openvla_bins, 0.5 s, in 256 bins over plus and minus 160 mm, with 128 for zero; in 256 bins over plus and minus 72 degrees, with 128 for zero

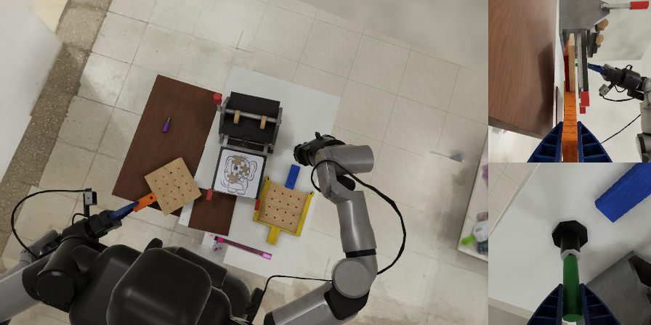R 185 -51 1181, -14 -14 98, -91 40 -7, 15. L -334 133 1207, 87 -49 9, 0 -18 -98, 12. Camera 1245, 0 -18 -98

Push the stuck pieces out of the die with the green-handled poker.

127 123 100 128 128 128 0 128 128 128 128 128 128 0
